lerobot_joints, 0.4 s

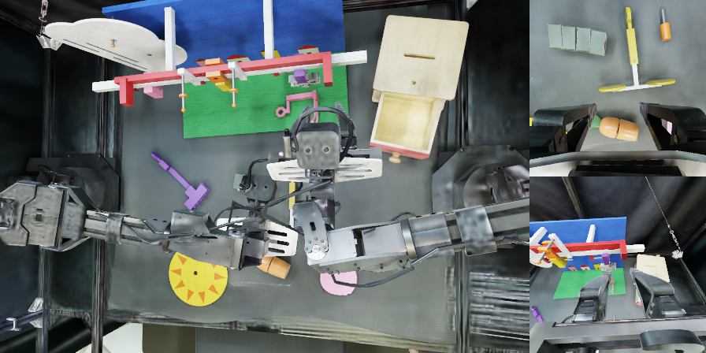R joints 13 -10 18 -64 97 103, 125 -165 316, 91 2 -41, 3 -100 0, 34. L joints -9 33 -27 3 82 -92, -77 -36 112, 6 -1 -100, -13 -99 0, 52. Camera 1 -209 875, 5 23 -97, 1 -97 -23
{"right_j1.pos": 13.3, "right_j2.pos": -10.0, "right_j3.pos": 18.2, "right_j4.pos": -64.1, "right_j5.pos": 97.3, "right_j6.pos": 103.1, "right_grip.pos": 55, "left_j1.pos": -8.7, "left_j2.pos": 32.8, "left_j3.pos": -27.0, "left_j4.pos": 2.9, "left_j5.pos": 82.2, "left_j6.pos": -92.3, "left_grip.pos": 83}

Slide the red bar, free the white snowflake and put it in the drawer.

{"right_j1.pos": 17.4, "right_j2.pos": -0.8, "right_j3.pos": 27.4, "right_j4.pos": -74.7, "right_j5.pos": 100.2, "right_j6.pos": 119.1, "right_grip.pos": 54, "left_j1.pos": -15.3, "left_j2.pos": 24.5, "left_j3.pos": -21.6, "left_j4.pos": 5.4, "left_j5.pos": 83.3, "left_j6.pos": -94.1, "left_grip.pos": 84}
